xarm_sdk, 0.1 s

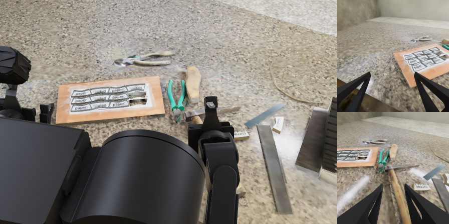R 441 -232 71, 84 24 -48, 27 -96 0, 49. L 442 213 68, 93 -2 -36, -2 -100 2, 99. Camera -195 -264 803, 67 13 -73, 19 -98 0
right.set_servo_cartesian([440.8, -231.8, 71.2, 179.8, -61.2, 15.8])
right.set_gripper_position(416)
left.set_servo_cartesian([442.0, 213.4, 68.0, 177.1, -68.8, 1.7])
left.set_gripper_position(844)

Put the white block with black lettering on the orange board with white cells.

right.set_servo_cartesian([449.9, -249.4, 73.9, 178.5, -57.4, 24.9])
right.set_gripper_position(421)
left.set_servo_cartesian([441.9, 213.5, 68.0, 177.1, -68.7, 1.7])
